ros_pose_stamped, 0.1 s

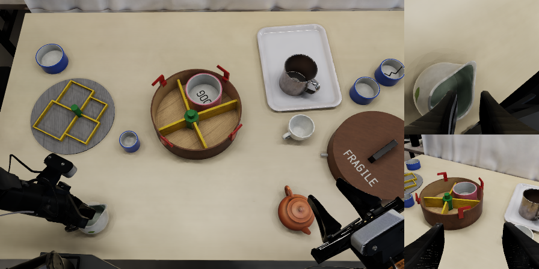R 143 -214 262, 82 48 -30, 51 -86 1, 53. L 132 247 90, 1 -46 -89, -45 -80 41, 22. Camera 8 -16 849, 37 3 -93, 3 -100 -1
right_pose: {position: {x: 0.1435, y: -0.2138, z: 0.2616}, orientation: {x: -0.776, y: -0.215, z: -0.572, w: 0.153}}
right_gripper: {position: 0.0531}
left_pose: {position: {x: 0.1321, y: 0.2471, z: 0.0900}, orientation: {x: 0.946, y: -0.222, z: 0.057, w: 0.228}}
left_gripper: {position: 0.0224}

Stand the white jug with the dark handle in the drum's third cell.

right_pose: {position: {x: 0.1434, y: -0.2137, z: 0.2616}, orientation: {x: -0.776, y: -0.216, z: -0.572, w: 0.154}}
right_gripper: {position: 0.0529}
left_pose: {position: {x: 0.1184, y: 0.2360, z: 0.0656}, orientation: {x: 0.946, y: -0.213, z: 0.029, w: 0.244}}
left_gripper: {position: 0.0233}
